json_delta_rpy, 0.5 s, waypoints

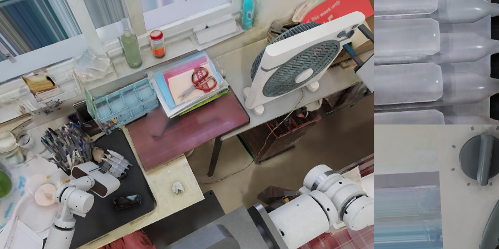R 397 -817 421, 100 -1 0, 0 5 -100, 85. L 473 120 27, 29 -46 -84, -86 -51 -1, 93. Camera 62 -8 1217, 35 -18 -92, -45 -89 0

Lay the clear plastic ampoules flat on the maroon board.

{"right": {"position": {"x": 0.2, "y": -0.5, "z": 0.4}, "rotation": {"roll": 0.2, "pitch": 0.0, "yaw": -0.2}, "grip": 0.90}, "left": {"position": {"x": 1.1, "y": 0.9, "z": 0.1}, "rotation": {"roll": -0.4, "pitch": 0.5, "yaw": 0.0}, "grip": 0.88}}
